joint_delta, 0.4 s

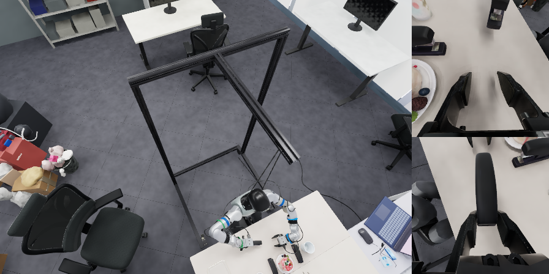R joints -73 -100 93 -40 67 19 14, 205 -127 71, 26 55 -79, 90 -43 0, 31. L joints -65 45 -71 40 -38 -12 -70, 294 66 31, -17 -73 -67, -98 19 3, 49. Camera 138 -433 1800, -44 23 -87, 47 88 0

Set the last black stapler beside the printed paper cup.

R565314583413602382340488 L496505512535489472466501
